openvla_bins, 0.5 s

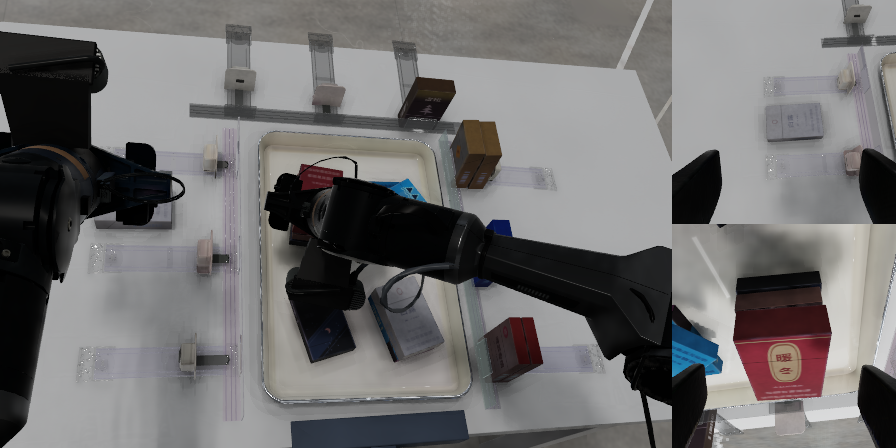R -15 -12 733, -15 -5 99, -96 -21 -16, 79. L -204 -48 507, -19 -21 96, 98 6 21, 72. Camera 719, 21 -45 -87

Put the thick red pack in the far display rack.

129 129 129 127 130 126 198 128 128 128 128 128 128 182
